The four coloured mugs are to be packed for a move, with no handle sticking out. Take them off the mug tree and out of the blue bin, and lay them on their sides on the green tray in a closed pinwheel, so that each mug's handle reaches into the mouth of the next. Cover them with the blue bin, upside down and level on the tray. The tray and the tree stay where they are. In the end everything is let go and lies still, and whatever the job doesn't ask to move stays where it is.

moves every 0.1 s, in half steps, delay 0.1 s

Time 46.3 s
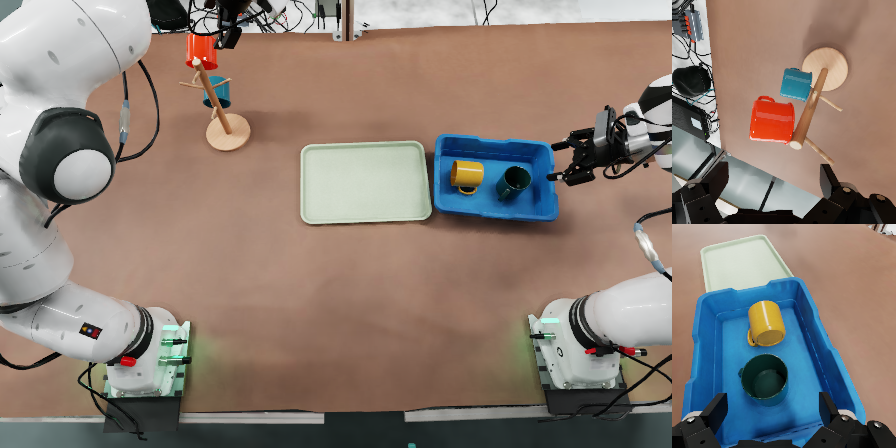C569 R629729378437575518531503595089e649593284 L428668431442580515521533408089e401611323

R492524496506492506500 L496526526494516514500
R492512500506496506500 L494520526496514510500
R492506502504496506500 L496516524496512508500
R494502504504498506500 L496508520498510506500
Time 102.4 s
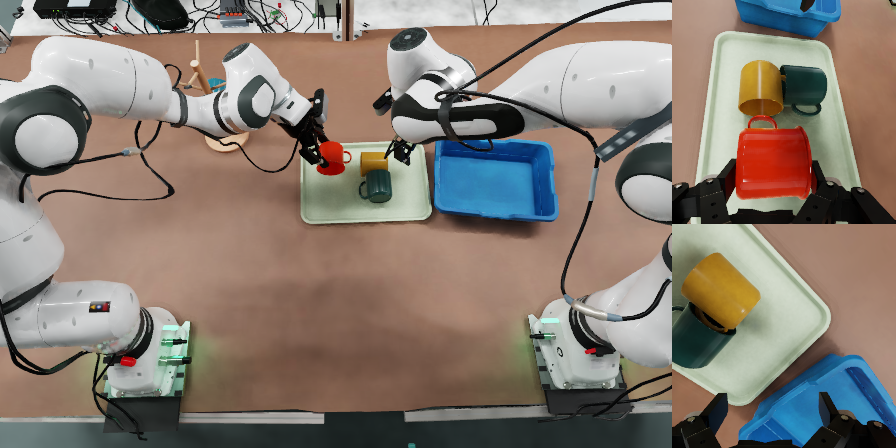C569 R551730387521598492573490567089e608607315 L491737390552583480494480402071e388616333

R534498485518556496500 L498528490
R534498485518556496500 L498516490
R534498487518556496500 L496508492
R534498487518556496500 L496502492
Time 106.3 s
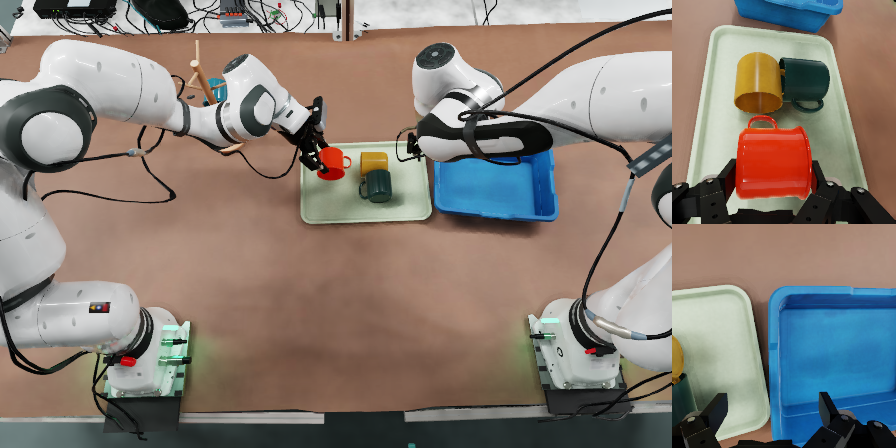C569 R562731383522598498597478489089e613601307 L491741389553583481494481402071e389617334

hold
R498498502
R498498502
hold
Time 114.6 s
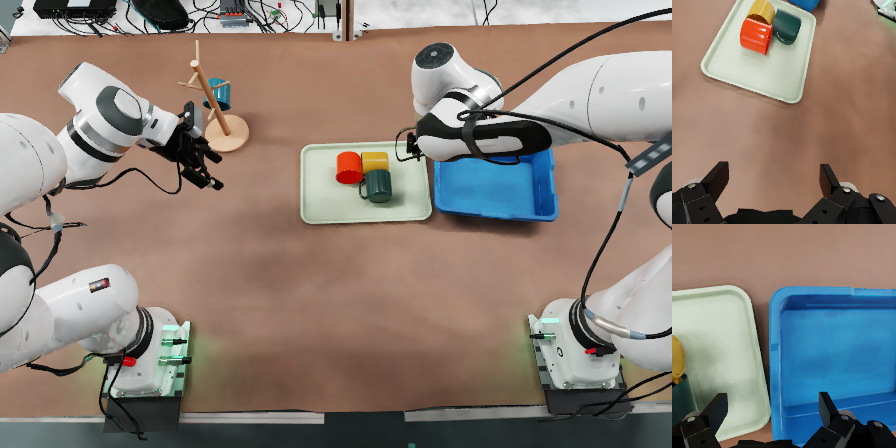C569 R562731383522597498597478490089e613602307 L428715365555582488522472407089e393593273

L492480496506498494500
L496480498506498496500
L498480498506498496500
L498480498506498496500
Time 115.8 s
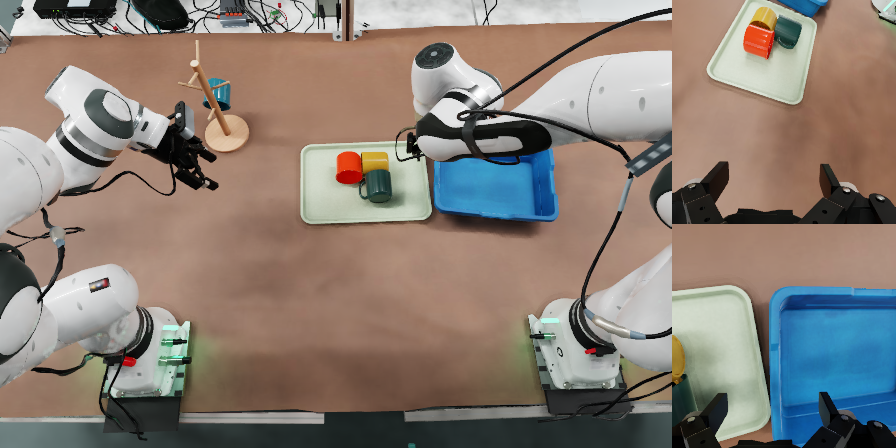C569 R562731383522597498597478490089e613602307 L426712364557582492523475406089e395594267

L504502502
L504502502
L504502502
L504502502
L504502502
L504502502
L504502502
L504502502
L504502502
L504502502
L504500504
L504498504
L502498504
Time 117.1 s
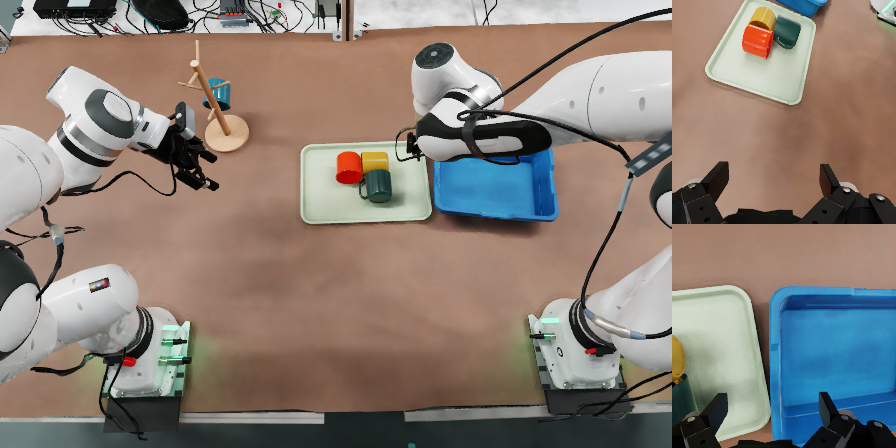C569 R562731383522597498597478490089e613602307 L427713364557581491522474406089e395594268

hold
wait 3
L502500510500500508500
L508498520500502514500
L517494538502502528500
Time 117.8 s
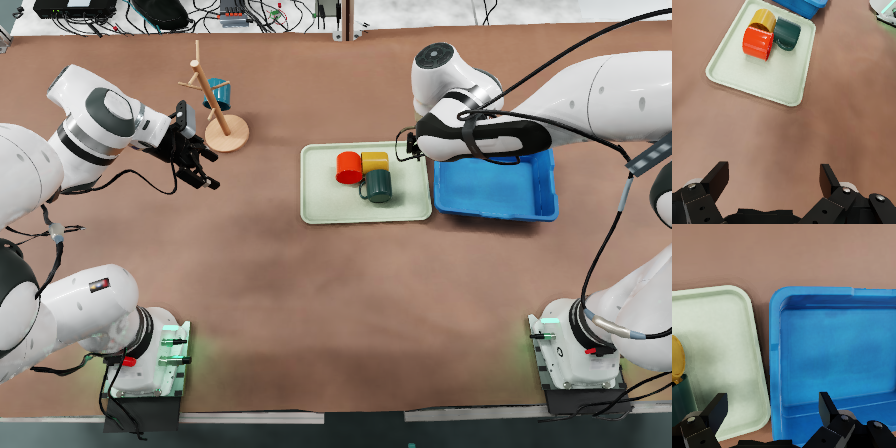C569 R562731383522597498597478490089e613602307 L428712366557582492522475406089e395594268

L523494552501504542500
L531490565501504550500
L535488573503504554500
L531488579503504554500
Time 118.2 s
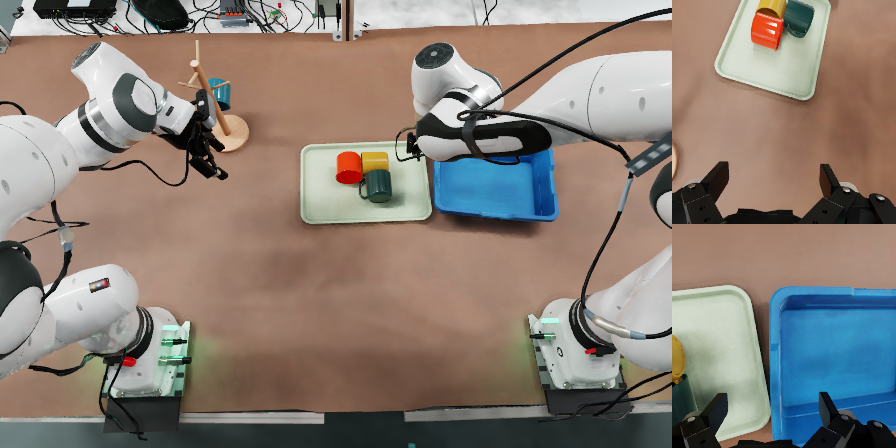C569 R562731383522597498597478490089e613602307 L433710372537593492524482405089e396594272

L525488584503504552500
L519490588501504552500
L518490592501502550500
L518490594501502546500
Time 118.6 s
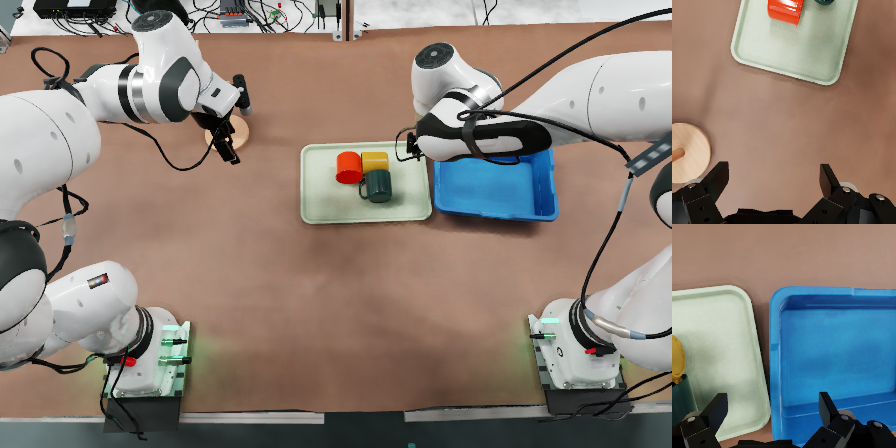C569 R562731383522597498597478490089e613602307 L436709383506600494525493403089e393594284

L522488592499502544500
L520490594499502542500
L520492596497500542500
L518500594497500544500
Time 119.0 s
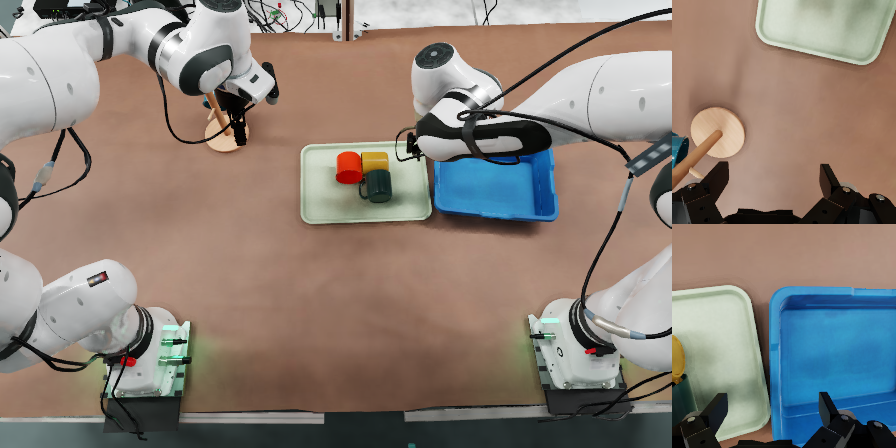C569 R562731383522597498597478490089e613602307 L437707393483599497523501403089e385597303

L512500594501500548500
L508496596503500550500
L502486598507500552500
L498478602509500554500
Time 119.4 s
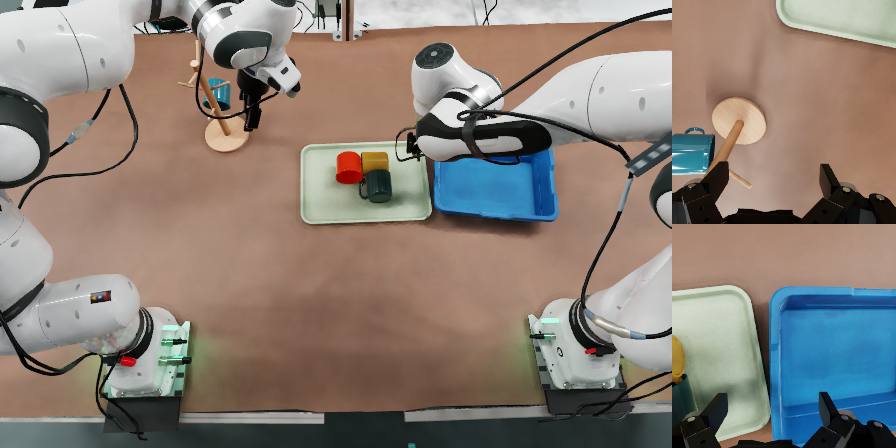C569 R562731383522597498597478490089e613602307 L439709406457590496518504402089e387612328

L496474604511500554500
L490480606509500550500
L484488608509500546500
L483490588505500532500
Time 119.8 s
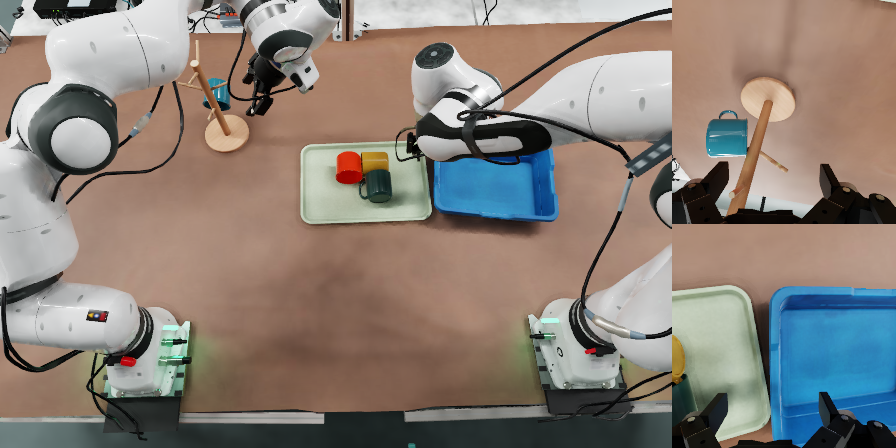C569 R562731383522597498597478490089e613602307 L438709419435576501513513402089e400626338

L469500581504500522500
L461500573504498512500
L457492563506498508500
L457488555506500504500
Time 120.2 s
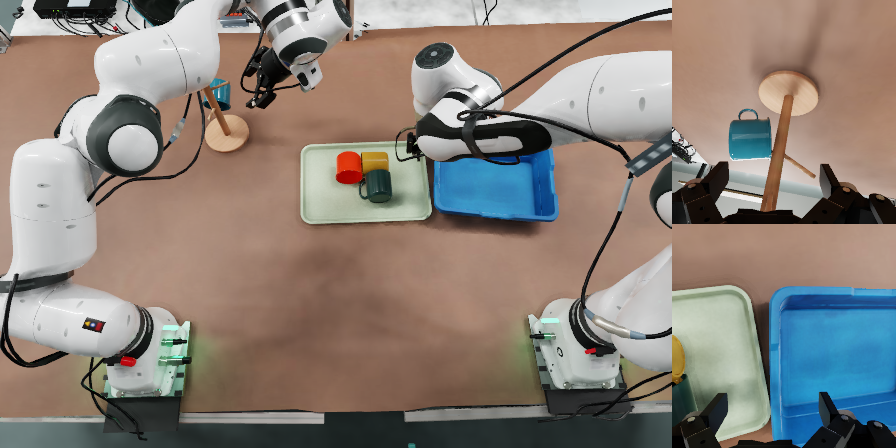C569 R562731383522597498597478490089e613602307 L435714428429570501512513402089e407636343

L463486547506500502500
L469486543506502500500
L473486542506502500500
L475486540506502500500
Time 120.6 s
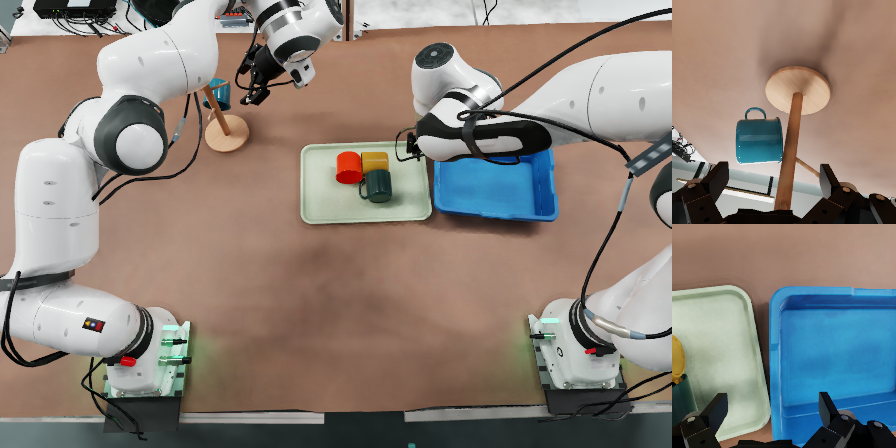C569 R562731383522597498597478490089e613602307 L430717432428569500513513402089e407639345

L481482534506502500500
L481482532506504500500
L481482532506504500500
L479482534506504500500
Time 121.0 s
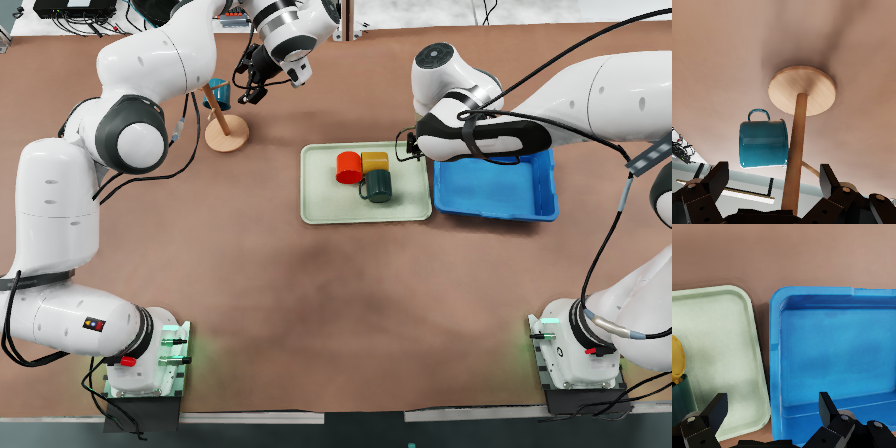C569 R562731383522597498597478490089e613602307 L428718434428570500512513402089e406640345

L477484534506502500500
L479484532506502500500
L484480528506502500500
L488478526506502500500
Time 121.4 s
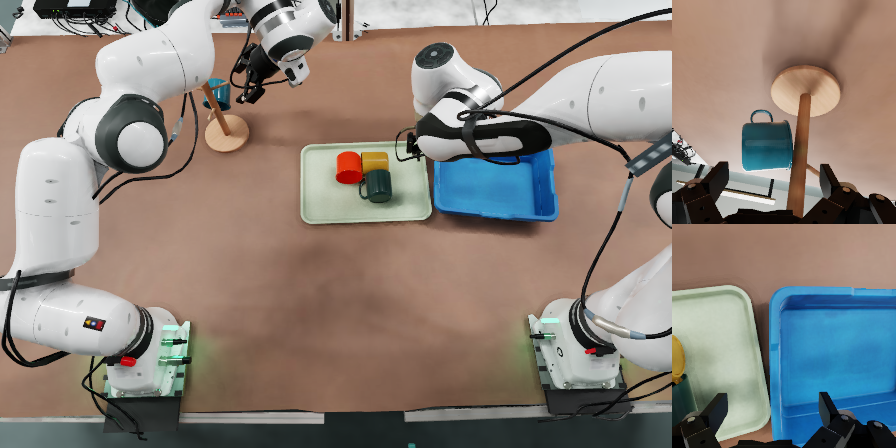C569 R562731383522597498597478490089e613602307 L427719435428570500513513402089e406640346

L490474524506502500500
L492474524506504500500
L492474524506504500500
L492476518
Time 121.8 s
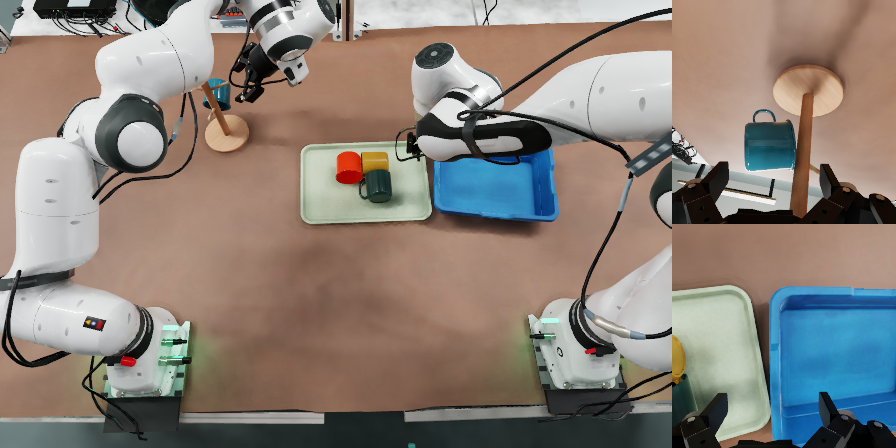C569 R562731383522597498597478490089e613602307 L426719436428570501512514402089e405640346

L496482510
L498488504
L500492498
L500494496
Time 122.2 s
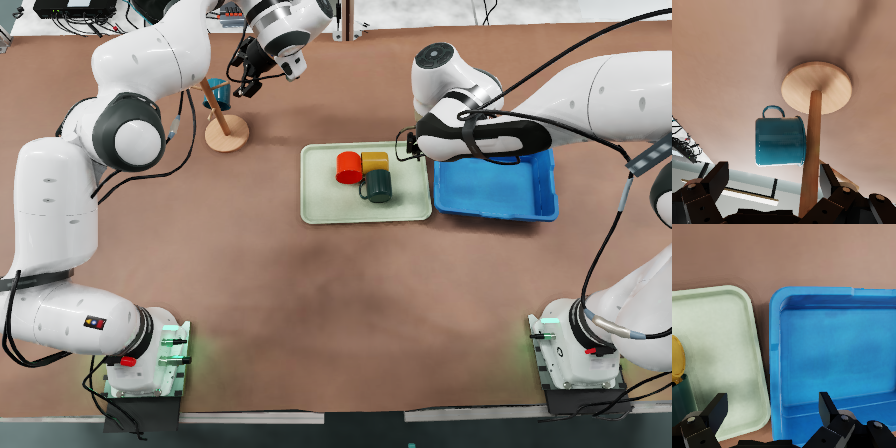C569 R562731383522597498597478490089e613602307 L425717439429570503511515402089e405640346

L500496496
L498496496
L496496496
L496498496
L496498496
L496498496
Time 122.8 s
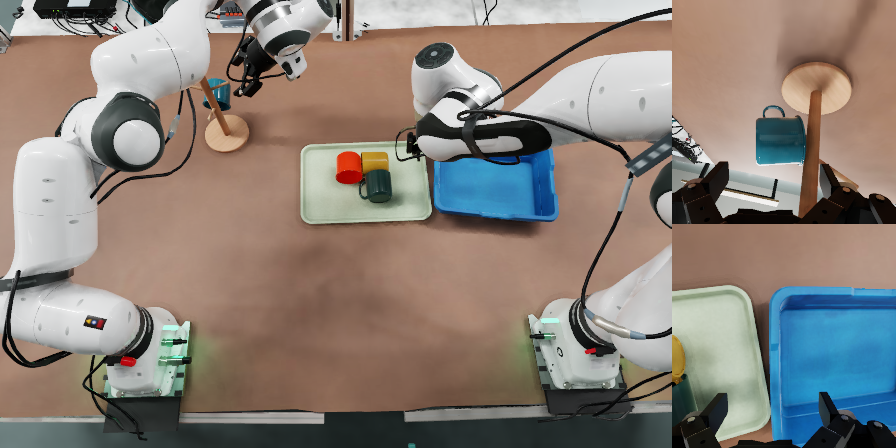C569 R562731383522597498597478490089e613602307 L426716438429570503511515402089e405640346

L496500498
hold
hold
hold
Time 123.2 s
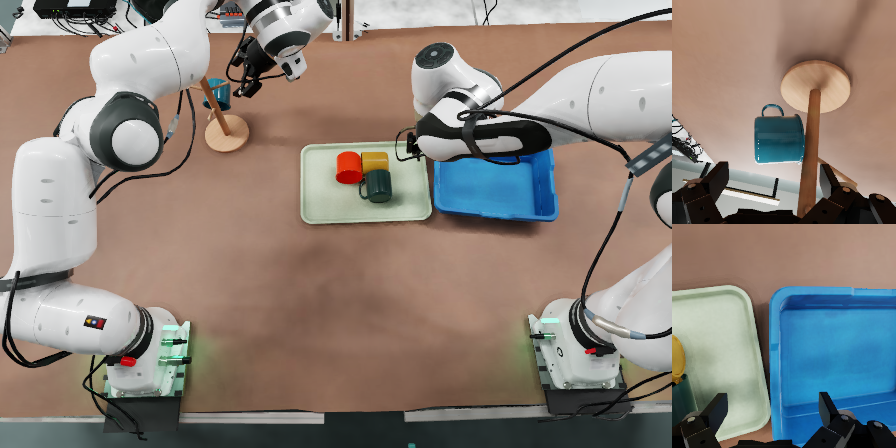C569 R562731383522597498597478490089e613602307 L425716438428570503511515402089e404639346

hold
hold
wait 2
L490516500502500502500
L476532498502502504500
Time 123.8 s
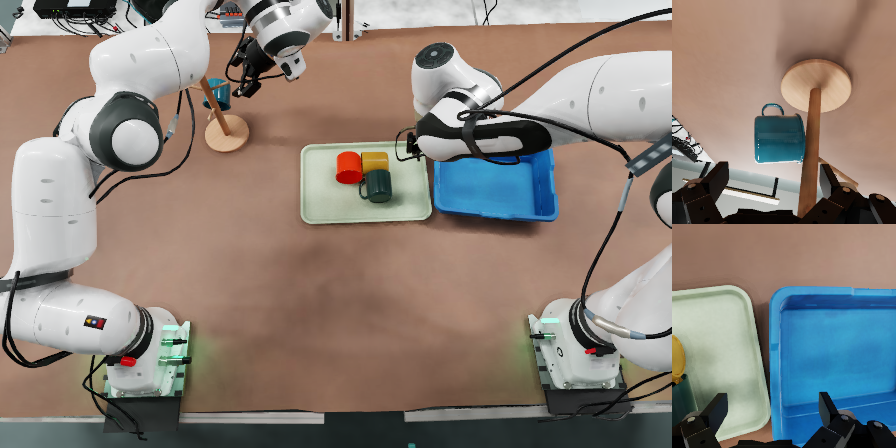C569 R562731383522597498597478490089e613602307 L425716438428570503511515402089e404639346

L462546497502502506500
L456550495504504508500
L458544495504502508500
L470528495504502506500
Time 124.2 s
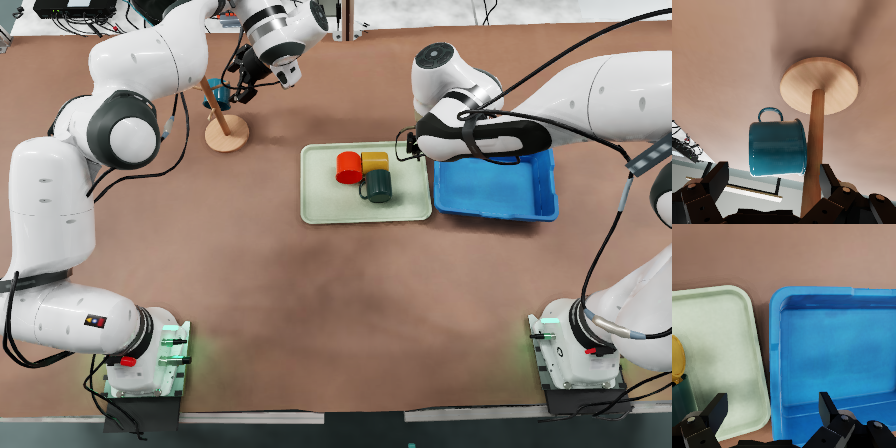C569 R562731383522597498597478490089e613602307 L419724438426567504509515402089e402639346

L478518498
L482510500
L484508502
L484508502
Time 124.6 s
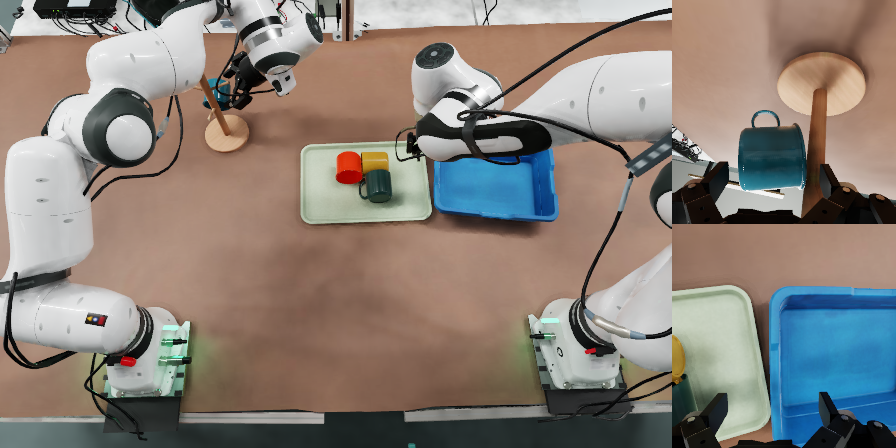C569 R562731383522597498597478490089e613602307 L416727438425566505508516402089e400639347

L484510502
L486512502
L486512502
L492508502
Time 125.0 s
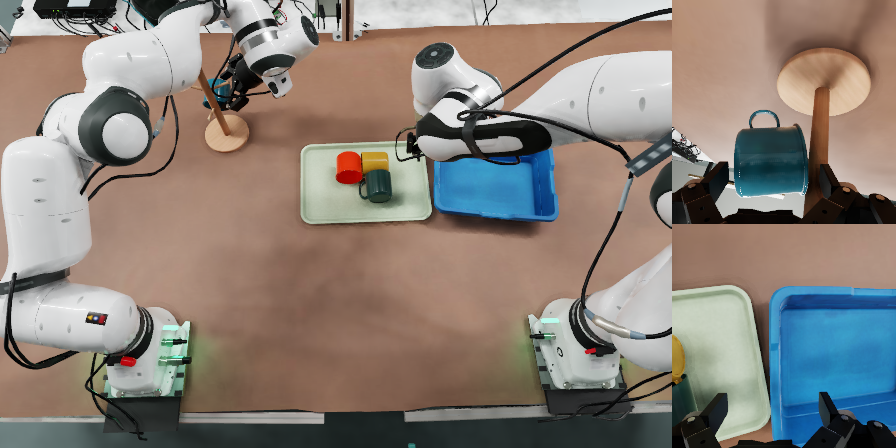C569 R562731383522597498597478490089e613602307 L413729438425566505508516402089e399638347

L496504502
hold
hold
L500496502
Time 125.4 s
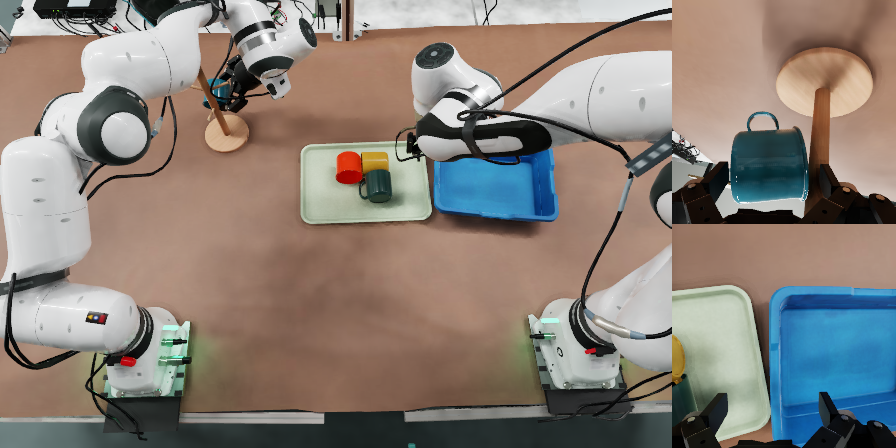C569 R562731383522597498597478490089e613602307 L413729438425566505508516402089e398638347

hold
hold
L502500502500500500460
L502500500500500500460
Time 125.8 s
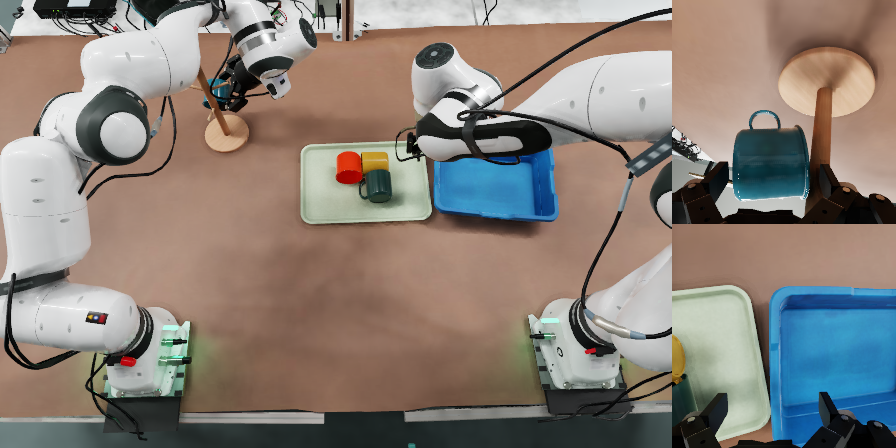C569 R562731383522597498597478490089e613602307 L413729438425566506508517402088e398637347

L502500500500500500460
L502500500500500500460
L502500500500500500460
L502500500500500500460
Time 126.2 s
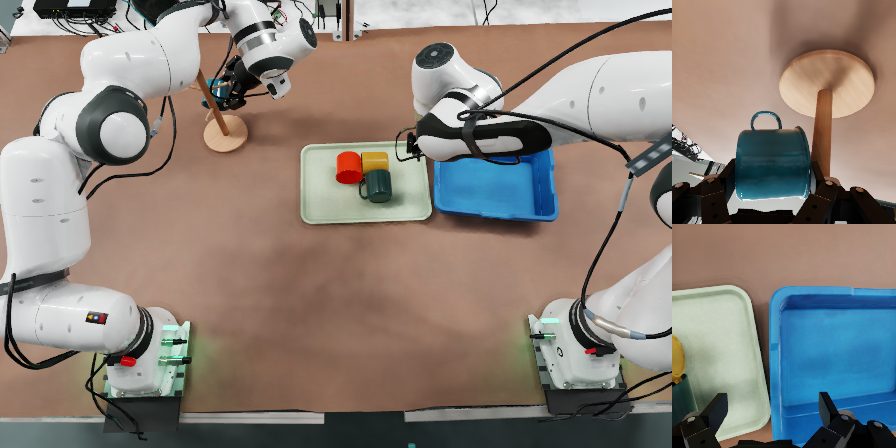C569 R562731383522597498597478490089e613602307 L413729438425566506508517402070e398637347

L502500500500500500460
hold
L502488510
L502476520
L503464540498502494490
L503456556498502490490
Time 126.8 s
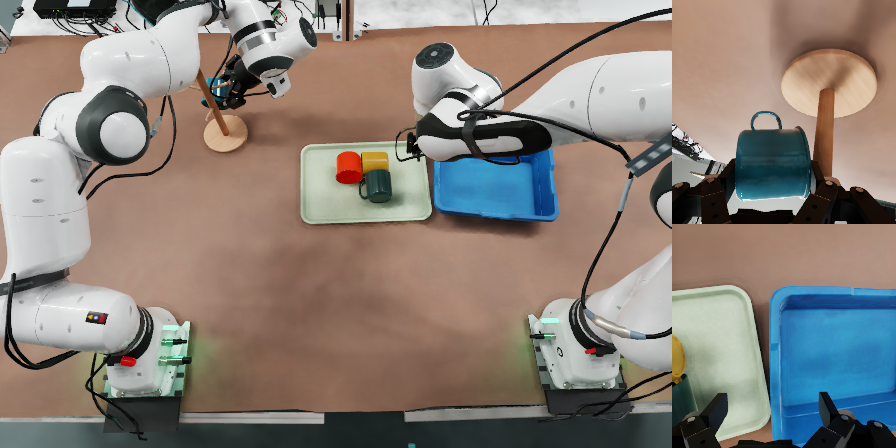C569 R562731383522597498597478490089e613602307 L413727439425566507507518402070e398637347

L505452570496504486490
L507458578494504482490
L513466580494506478490
L519476578492506474490
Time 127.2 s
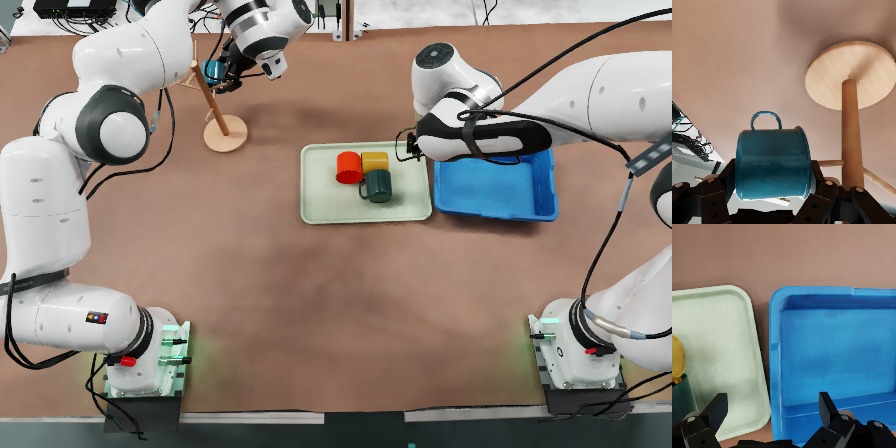C569 R562731383522597498597478490089e613602307 L412718449429570510505519402070e398638347

L547486555491506466490
L575492531489508460490
L598492508491508454490
L606488494493508452490
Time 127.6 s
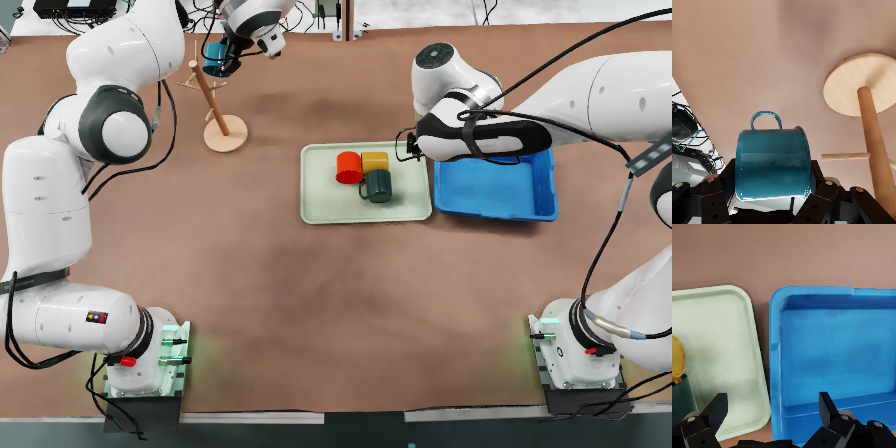C569 R562731383522597498597478490089e613602307 L418714456439578512504518402070e398639348

L582492489493506462490
L570488471499498468490
L565486453505490470490
L561488445506486472490
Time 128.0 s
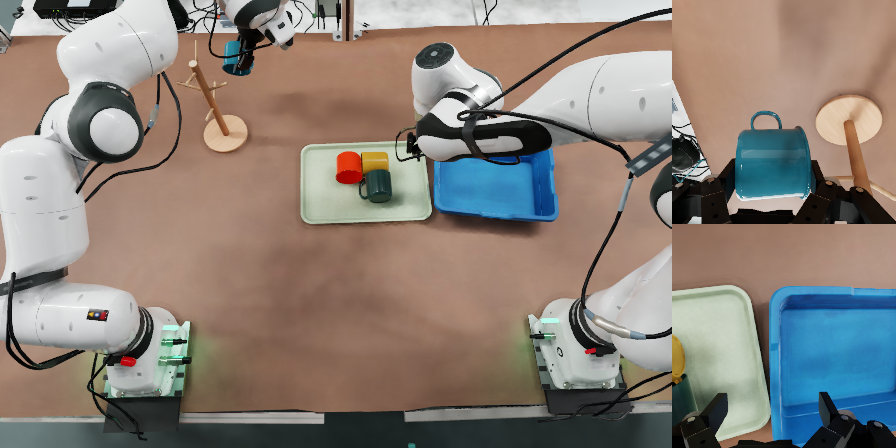C569 R562731383522597498597478490089e613602307 L431713455454588513505517402070e396637347

L555486427510480476490
L549486415514474478490
L539490421512476482490
L537492417512474480490
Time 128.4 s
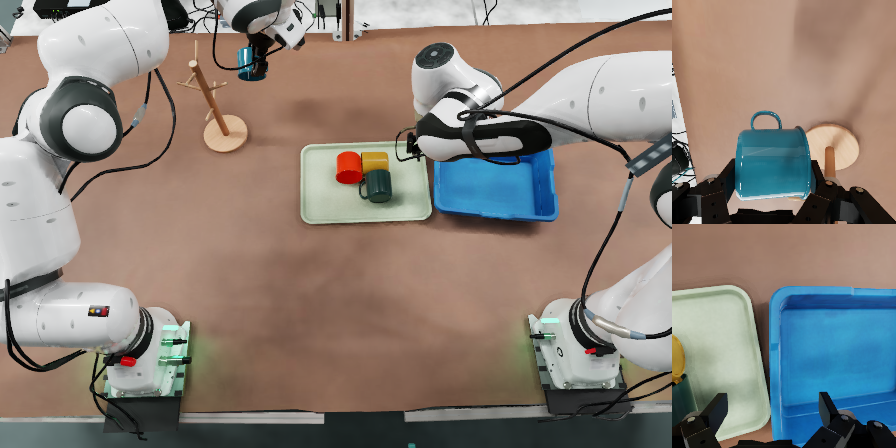C569 R562731383522597498597478490089e613602307 L442711446465592517518524405070e392628343

L539492413514472478490
L533492425512474480490
L533490421512472480490
L537490419512470478490
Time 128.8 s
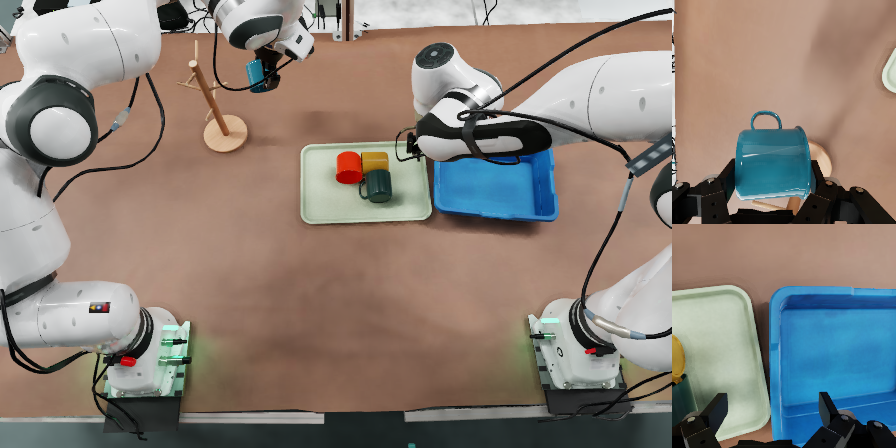C569 R562731383522597498597478490089e613602307 L449711436471593520532530410070e389620337

L535490429510472480490
L537490425510470478490
L541490423512468476490
L535490435510472478490
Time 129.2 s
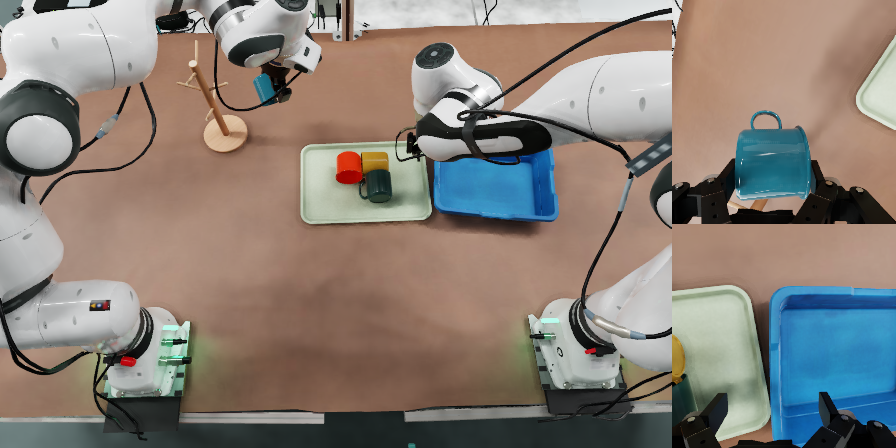C569 R562731383522597498597478490089e613602307 L455712427476594523545532416070e388614331

L537490431510470478490
L539490427510468476490
L537488437510472478490
L539488433510470476490
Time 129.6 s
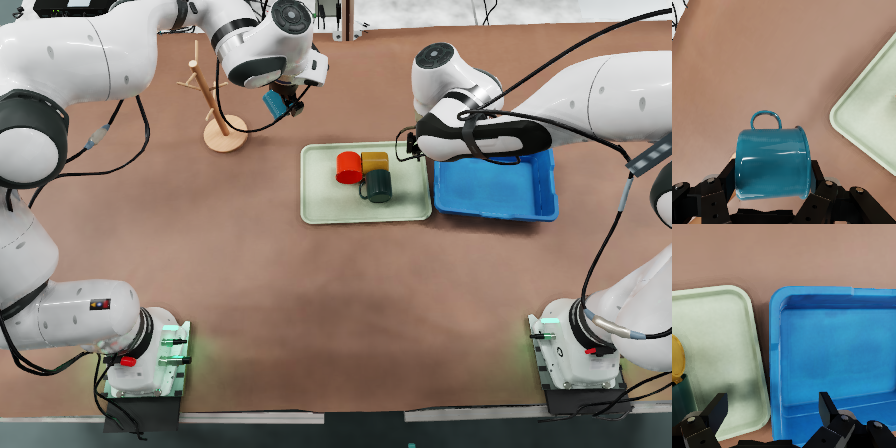C569 R562731383522597498597478490089e613602307 L463713415483595526560531427070e388609325

L543488431510468474490
L537488441508470476490
L539488437508470476490
L543490435510468474490
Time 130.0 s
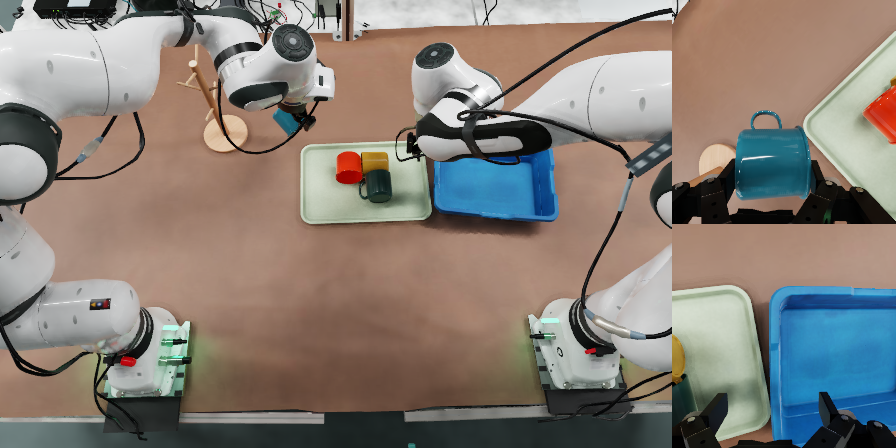C569 R562731383522597498597478490089e613602307 L468715406489595529571528435070e389605319

L541488445508470476490
L545490441508470474490
L551490437508468472490
L549488445508470474490
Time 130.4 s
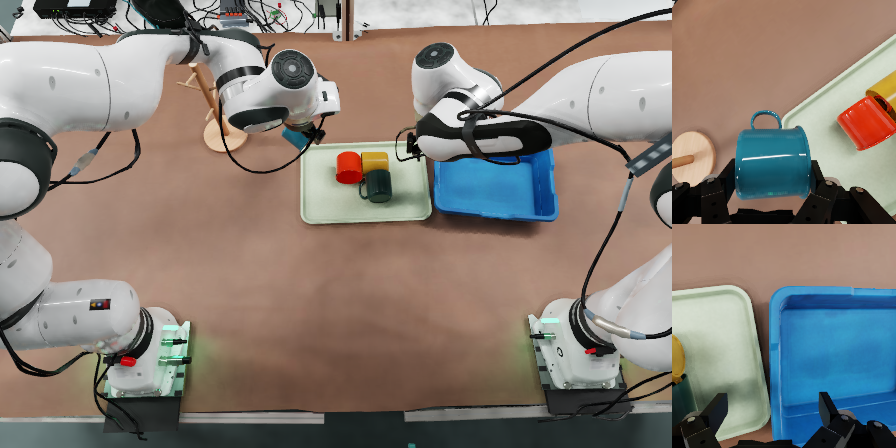C569 R562731383522597498597478490089e613602307 L475718396497595532583521448070e390602314

L551490441508470474490
L553490441508468474490
L549488451508470476490
L551490451508470474490
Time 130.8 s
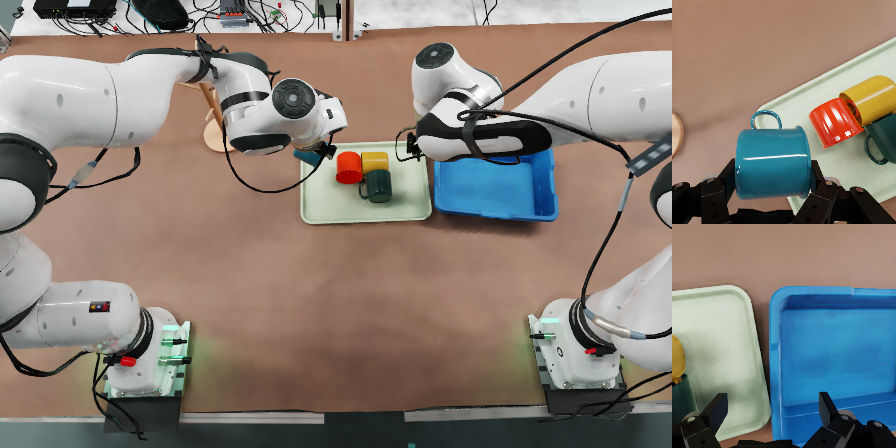C569 R562731383522597498597478490089e613602307 L482721384503594533592511461070e392600310

L555492453510470472490
L551492461510472474490
L553496457510472474490
L557496455510472472490
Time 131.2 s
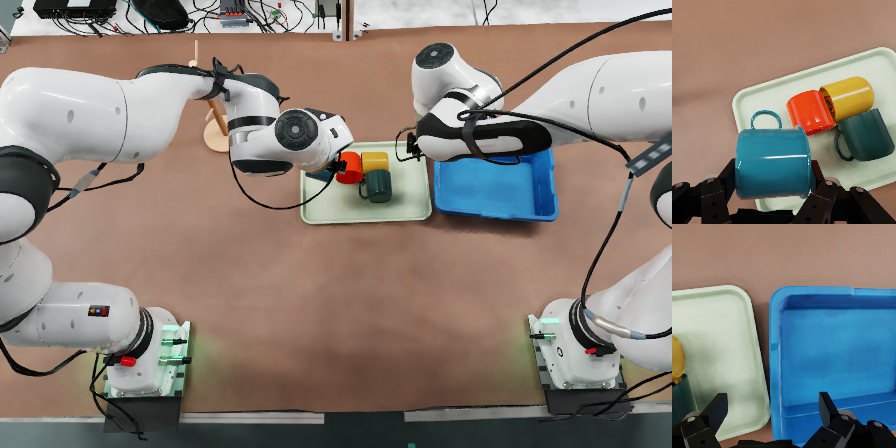C569 R562731383522597498597478490089e613602307 L489724374509593536597500474070e394600307

L555494463508474474490
L555502461508474474490
L557508463506472472490
L557512465506474474490
